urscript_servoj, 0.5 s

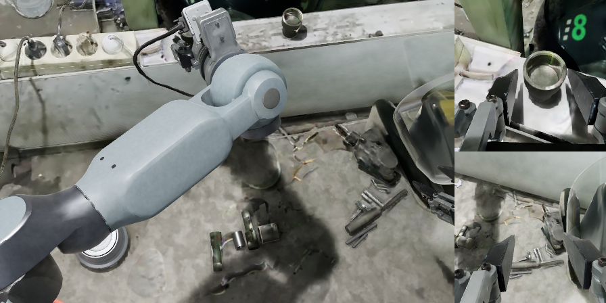R joints -109 49 48 125 34 -34 -11, 350 -299 290, 67 25 -70, 35 -94 0, 49. L joints 10 -77 45 -75 -92 5 -73, 671 28 300, 74 17 -65, 25 -97 3, 48. Camera 111 70 1201, 35 -7 -93, -19 -98 0
servoj([-1.9047, 0.8508, 0.8293, 2.1774, 0.5975, -0.5881, -0.1979]) # right
rq_move(133) # right
servoj([0.1688, -1.3438, 0.7931, -1.3032, -1.6131, 0.0940, -1.2701]) # left
rq_move(134) # left

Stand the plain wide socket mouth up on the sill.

rq_move(132) # right
servoj([0.1729, -1.3047, 0.7658, -1.4663, -1.6545, 0.0893, -1.3878]) # left
rq_move(132) # left
